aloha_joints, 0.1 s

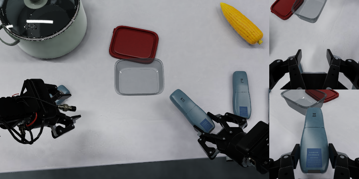R joints 2 -45 39 101 -134 1 4, 315 -174 65, 60 56 -57, 68 -73 -1, 53. L joints -61 54 5 -101 119 -18 -11, 340 189 107, 32 -47 -83, -89 -45 -9, 62. Camera 147 11 877, 30 1 -95, 2 -100 -1
[-1.071, 0.940, 0.096, -1.766, 2.076, -0.310, -0.189, 0.70, 0.028, -0.793, 0.687, 1.756, -2.337, 0.010, 0.062, 0.60]

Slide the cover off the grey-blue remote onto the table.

[-1.113, 0.892, 0.113, -1.732, 2.131, -0.332, -0.253, 0.71, 0.088, -0.826, 0.665, 1.697, -2.374, -0.030, 0.229, 0.14]
